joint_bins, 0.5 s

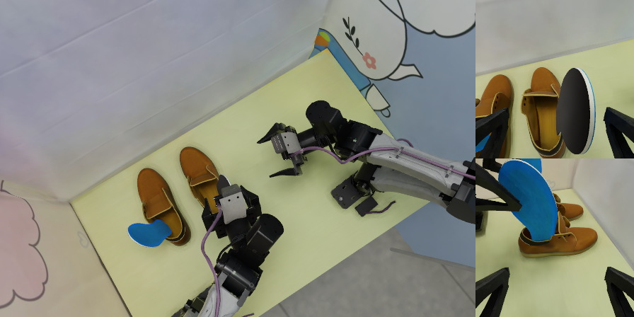R joints 21 58 32 -8 -46 -26, 221 -96 197, 27 87 -40, 95 -31 -2, 89. L joints -72 72 55 -36 -44 -37, 207 55 220, 79 -19 -58, -29 -95 -8, 88. Camera 160 53 1051, 13 -10 -99, -60 -80 0

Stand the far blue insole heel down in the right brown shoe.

128 128 128 128 128 128 254 107 121 141 90 116 103 255
